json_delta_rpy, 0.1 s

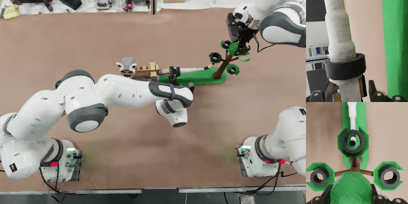R 459 -388 280, 0 1 -100, 100 5 0, 59. L 441 -83 92, 96 8 -27, -28 5 -96, 57. Camera -94 18 1032, 35 1 -94, -1 -100 -1

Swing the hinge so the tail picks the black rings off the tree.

{"right": {"grip": 0.21}, "left": {"grip": 0.65}}
